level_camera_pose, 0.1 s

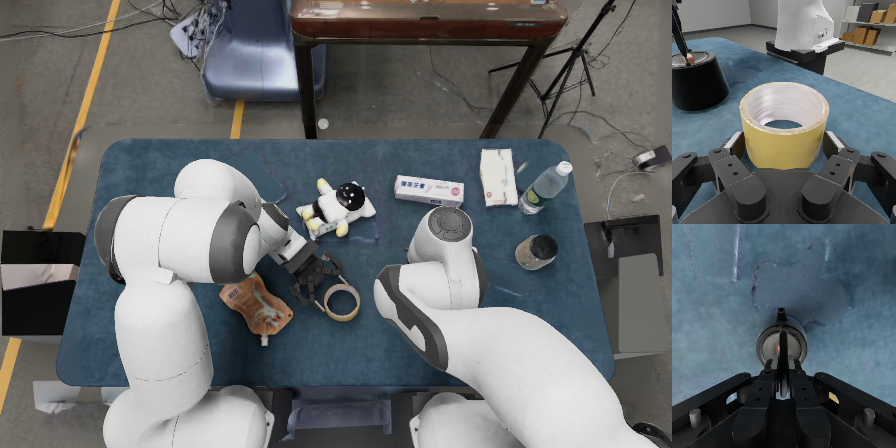R 178 964 260, 1 100 0, -25 0 -97, 7. L -16 1085 243, 67 42 -61, -67 0 -74, 79. Camera 1112, -1 93 38, 100 1 0
R545741315501600500475500403007 L496771311567542439433500426079

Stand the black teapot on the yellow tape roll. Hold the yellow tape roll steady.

R545734315501600500475500403000 L496771311567542439433500426039
